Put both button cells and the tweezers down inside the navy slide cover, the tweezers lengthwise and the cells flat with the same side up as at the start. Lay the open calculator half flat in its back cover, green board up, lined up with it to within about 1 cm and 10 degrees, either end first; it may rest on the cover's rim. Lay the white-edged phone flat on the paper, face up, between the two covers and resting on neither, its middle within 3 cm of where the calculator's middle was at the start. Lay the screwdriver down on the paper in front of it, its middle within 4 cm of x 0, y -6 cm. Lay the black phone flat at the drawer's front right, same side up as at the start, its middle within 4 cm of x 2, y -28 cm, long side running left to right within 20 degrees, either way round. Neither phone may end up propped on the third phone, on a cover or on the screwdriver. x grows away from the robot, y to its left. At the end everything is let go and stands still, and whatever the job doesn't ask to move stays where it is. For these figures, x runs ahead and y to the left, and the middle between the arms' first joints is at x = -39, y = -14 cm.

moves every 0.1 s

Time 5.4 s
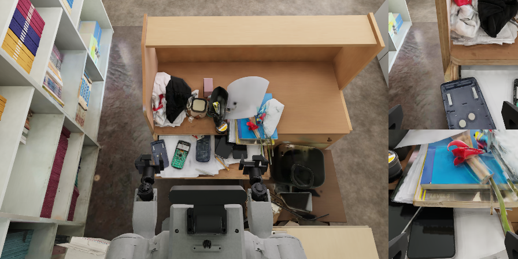C567 R569810348502540592600500498089e561795190 L443807348497538592600501502089e450795190

L501501501498503500500
L503505500495507500500
L504508502491514501492
L504509504488519502493
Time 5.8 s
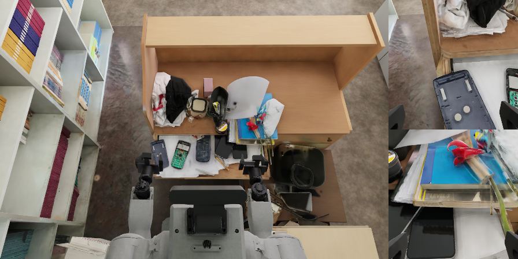C567 R569810348502540592600500498090e561795190 L444809349509546588599501489083e442796193

L503509506487523504489
L503510507486526506493e418494537
L504513506484528508488e409487545
L504515506482532510493e400479556
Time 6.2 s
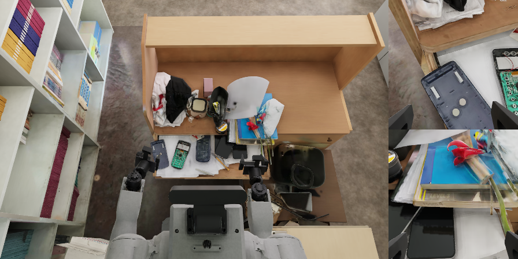C567 R569810348502540592600500498090e561795190 L445811351527557577593504465068e420795202

L505516506480536512489e392469568
L503518506479539515493e387458581
L500519507478542519488e384447593
L498520507477545522493e386437604
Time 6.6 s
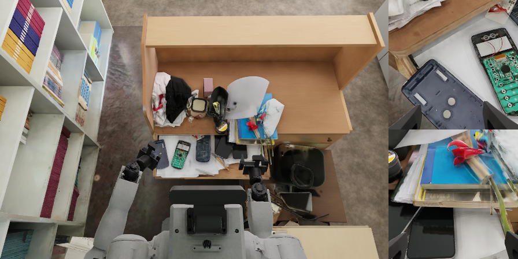C567 R569810348502540592600500498090e561795190 L450814353541568561581505441053e401790216

L494522507477547526489e391428614
L488523508478549530493e401423620
L481524509479551534488e413421623
L476525509480552537492e427422623
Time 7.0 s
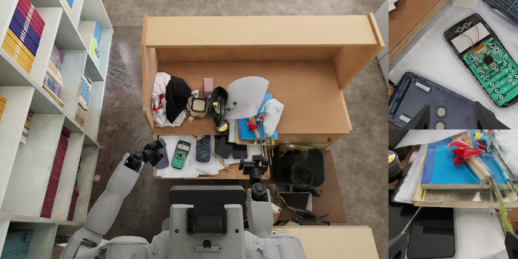C567 R569810348502540592600500498090e561795190 L457817355547577543561507421038e386783233

L472525508482551539491e440426616
L468525508484551540500e451430610
L464523508486546538495e459436599
L460521507487542537500e466442588
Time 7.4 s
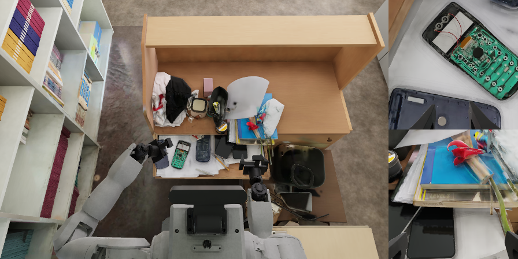C567 R569810348502540592600500498090e561795190 L460820356544585527538510408029e379776248

L458518507489535533500e471448573
L459515506491528529500e476455560
L461511506492522524500e480462547
L466507505494516518500e485470535
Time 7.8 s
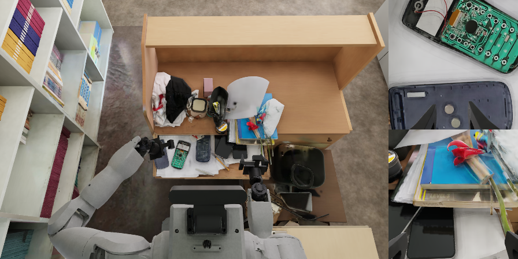C567 R569810348502540592600500498090e561795190 L455824356532594514516509402028e375768260

L473504505496510513500e490479523
L483500505498504507500e494488512
L495500502
L501502498
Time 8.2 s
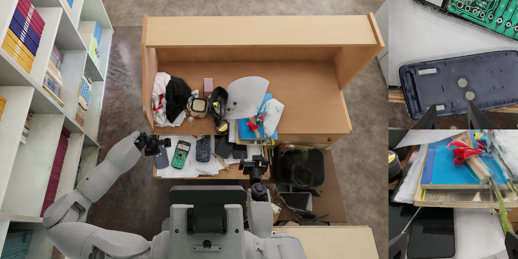C567 R569810348502540592600500498090e561795190 L449823359524596511510509401028e372763265

L503505495
L503505495
L503505494
L501504496
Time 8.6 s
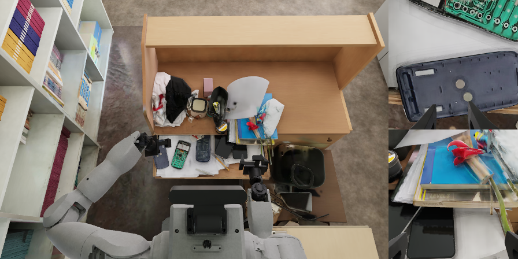C567 R569810348502540592600500498090e561795190 L449823358524596511510508401028e372763265

L501503497
L501502498
hold
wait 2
L502510499500503501500
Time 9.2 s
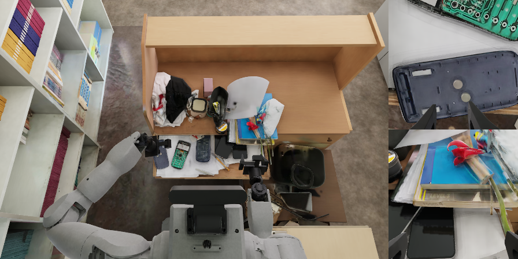C567 R569810348502540592600500498090e561795190 L449824358524597510509508401028e373764265

L504518499500505502500
L505514499500504502500
L507510501500503501500
L504508504501503501500
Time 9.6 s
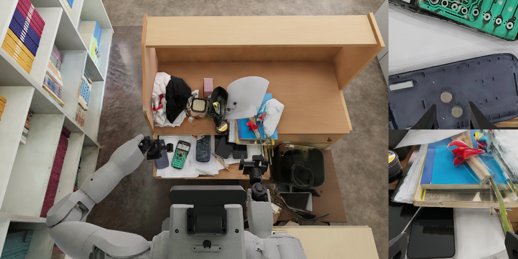C567 R569810348502540592600500498090e561795190 L450831356522597507504506400028e374765265

L504508505502503501500
L504508502501502501500
L503504502
L502502504
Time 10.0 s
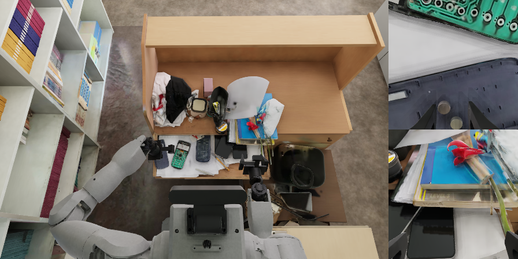C567 R569810348502540592600500498090e561795190 L451835355521598506501506400028e376767266

L501503504
L501505504
L501506503
L501505503
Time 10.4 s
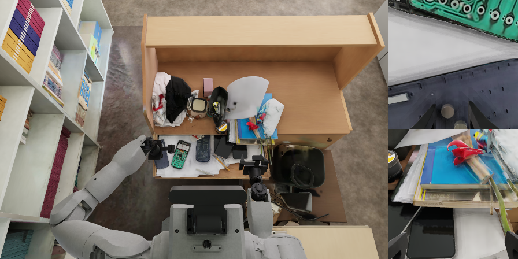C567 R569810348502540592600500498090e561795190 L451836356521598506501506400028e376767266

L501502502
L501501502
L501501502
L501501502
L501501502
L501501502
L501501502
hold
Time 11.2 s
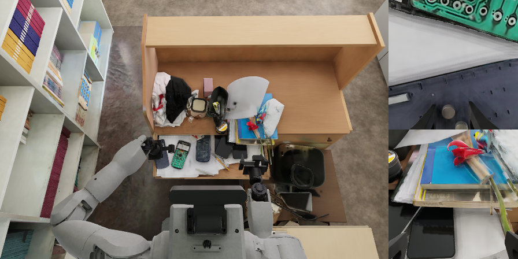C567 R569810348502540592600500498090e561795190 L451836357521598507501507400028e376768266

hold
L500501500500501500480
L500501500500501500480
L500501497499500500491
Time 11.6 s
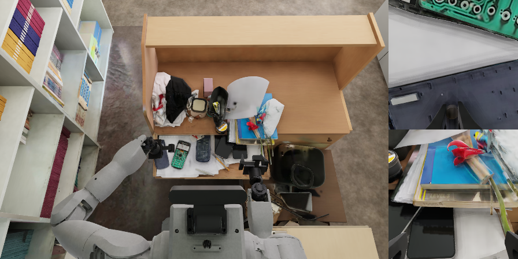C567 R569810348502540592600500498090e561795190 L451836358521597509501509400010e377768267

L500501496
L500501497
L501501497
L500501497
L500501498
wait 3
L500498499
L500495499
L500491500
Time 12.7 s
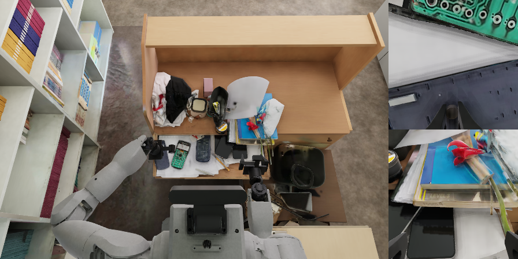C567 R569810348502540592600500498090e561795190 L452836356522597507500507400010e376768266

L500488503
L500484505
L501481508
L511484508
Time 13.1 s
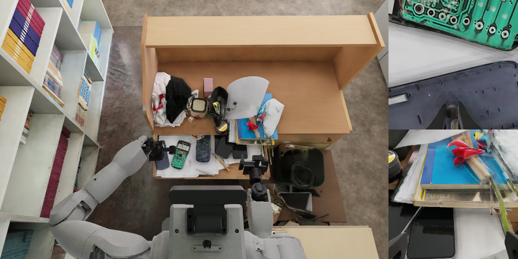C567 R569810348502540592600500498090e561795190 L453834354521598505500505400010e376767267

L520486509
L535489509
L549491507
L561491507
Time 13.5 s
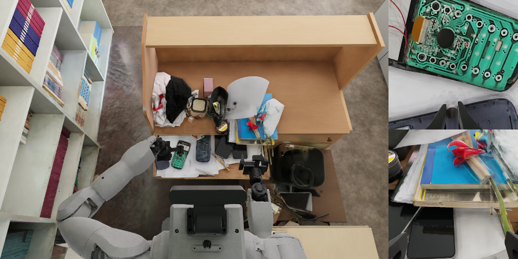C567 R569810348502540592600500498090e561795190 L465834353520598505501505400010e382771271

L566490508503501499500e542527521
L565489509503500499500e545526520
L566490507503500498500
L558491507503500498500
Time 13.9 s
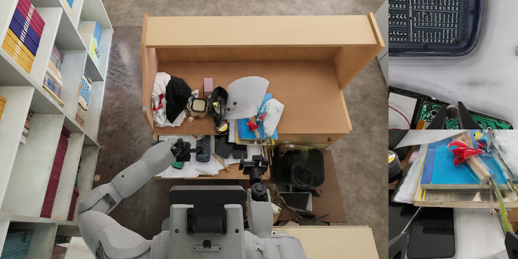C567 R569810348502540592600500498090e561795190 L490833352521598505500505400010e397780278

L547491509
L535492511503499500500e533514509
L526493512503499500500e530514504
L517500510503499499500
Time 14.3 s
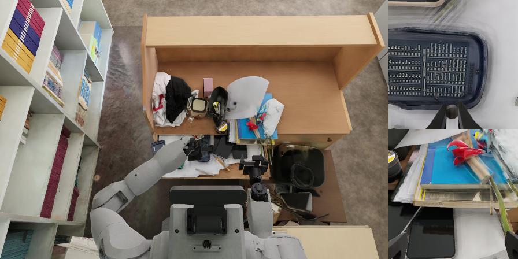C567 R569810348502540592600500498090e561795190 L501831354520598507500507400010e408785281

L511506504
L503507505
L499505508e512510490
L499503509e514512488
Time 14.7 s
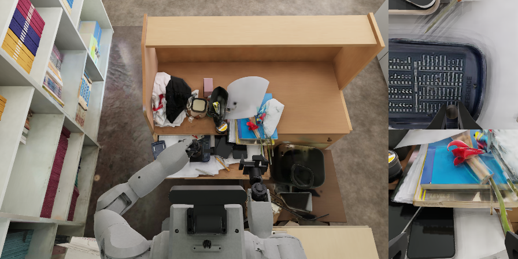C567 R569810348502540592600500498090e561795190 L504835353520598506500506400010e412788279

L502503506
L504501502
L500498507
L499497508e508505495
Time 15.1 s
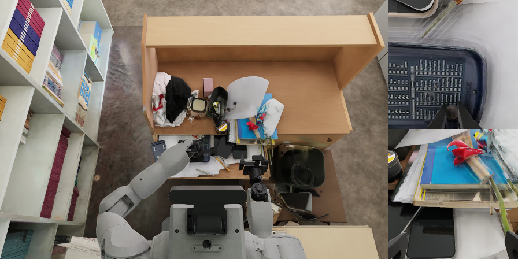C567 R569810348502540592600500498090e561795190 L504837353521598506500506400010e414790276

L499497508e508505495
L501499506
L501497505
L500497506
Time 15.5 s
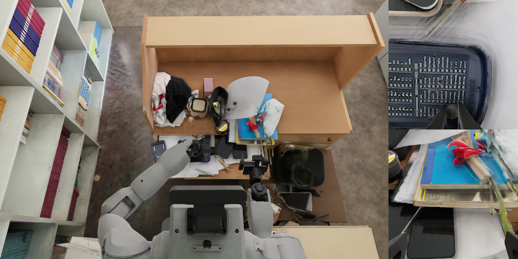C567 R569810348502540592600500498090e561795190 L504837354521598507501507400010e416792275

L499498505
L499498504
L499498504
L500498503
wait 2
L500500501500500500518
L500500501500500500518
L499500501500500500512
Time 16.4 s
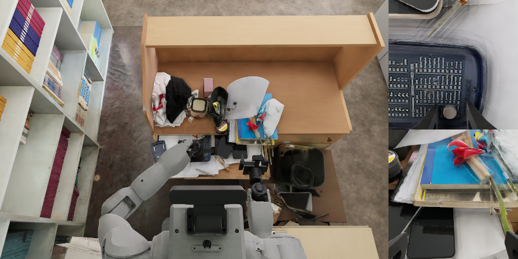C567 R569810348502540592600500498090e561795190 L505837354521598506500506400026e416792275

hold
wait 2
L499497500
L499495500
L500491500
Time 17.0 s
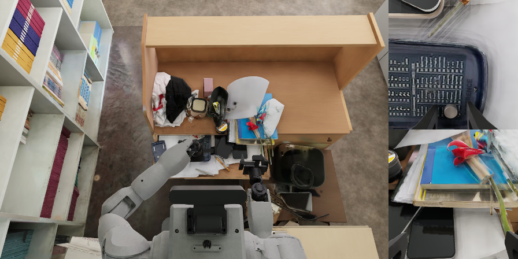C567 R569810348502540592600500498090e561795190 L505836354521598507500507400026e416792275

L501488500e506503498
L500483500e505503498
L500480499
L493486492
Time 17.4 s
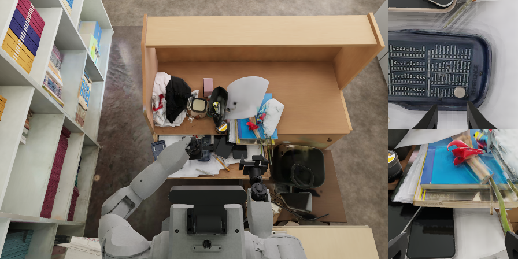C567 R569810348502540592600500498090e561795190 L503831356520598508501508400026e417792275

L479491496
L458497497
L444502498
L435506494e462491473
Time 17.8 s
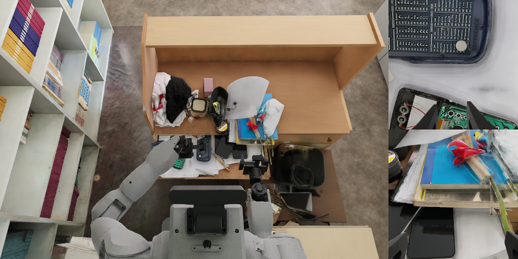C567 R569810348502540592600500498090e561795190 L487827356522597508501508400026e406789270

L432506493e461489471
L434505492
L434505492
L441504493
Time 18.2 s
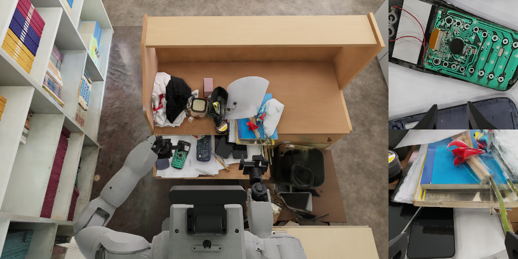C567 R569810348502540592600500498090e561795190 L461828356521597508501508400026e392784261

L449504493
L462504493
L469503494e479485491
L480503495e484488495
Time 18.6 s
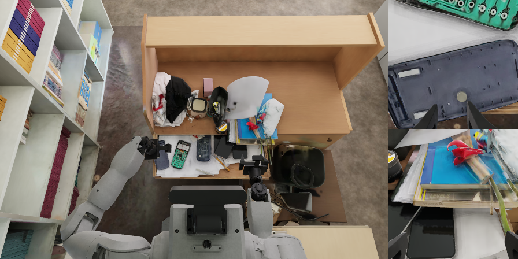C567 R569810348502540592600500498090e561795190 L447828355522597508501508400026e384779256

L485502496
L492501497
L499501496
L501501497
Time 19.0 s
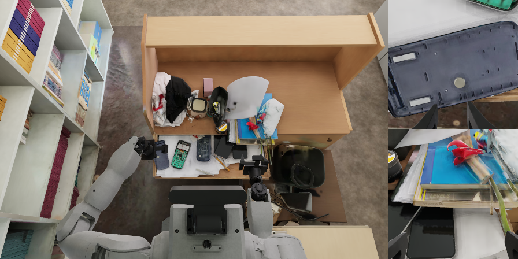C567 R569810348502540592600500498090e561795190 L444829354521598508500508400026e381777255

L502500497
L502500497
L502500498
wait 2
L505505498
L508510497
L509511497
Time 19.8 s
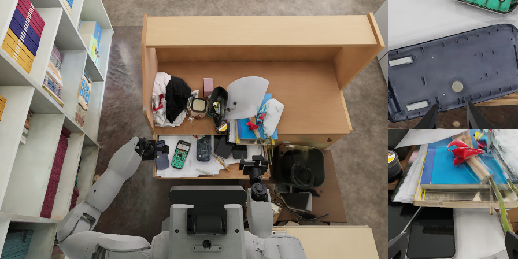C567 R569810348502540592600500498090e561795190 L445831354521598507500508400026e382777255

L510510497
L506507499
L502506501
L501508501
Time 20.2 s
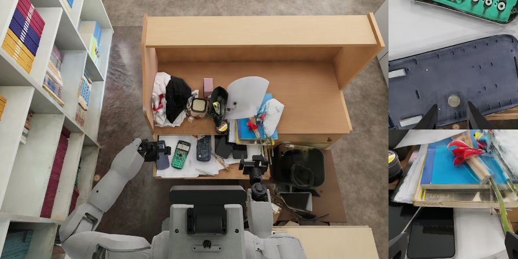C567 R569810348502540592600500498090e561795190 L447833353521598507500507400026e383779254

L501509500
L502508499
L501507499
L500505500
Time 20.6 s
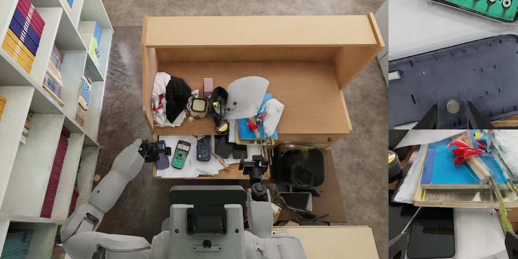C567 R569810348502540592600500498090e561795190 L447836353521598507501507400026e384779254

L501503500
hold
hold
L501501500500500501482
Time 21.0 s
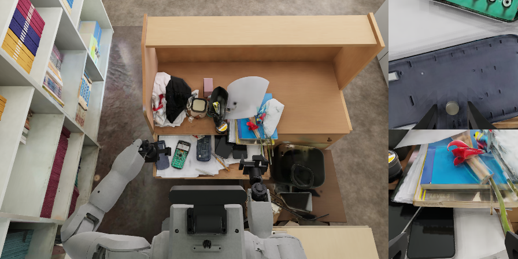C567 R569810348502540592600500498090e561795190 L447836353521598507500507400022e384779254

L500501500500500501482
L501500500500500500492
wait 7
L500497500
L500495501
L499491501
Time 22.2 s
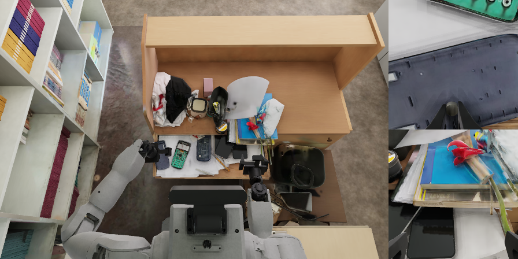C567 R569810348502540592600500498090e561795190 L447836353520598507500507400010e384779254

L499489500
L501486501
L502486502
L510489502
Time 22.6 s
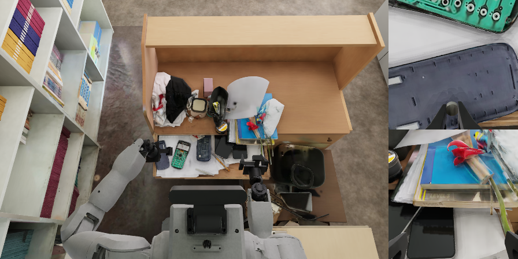C567 R569810348502540592600500498090e561795190 L449833352521598506500506400010e384779255

L520492502
L535495503
L548497502
L559496503
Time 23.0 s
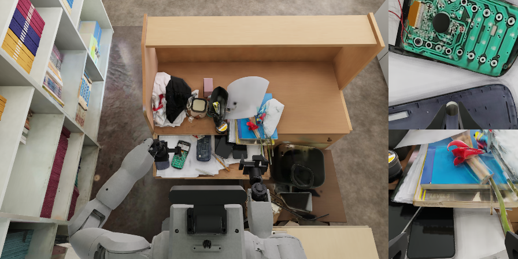C567 R569810348502540592600500498090e561795190 L462832352519598506501506400010e391783260

L564495504
L567494505
L567494505
L563496505
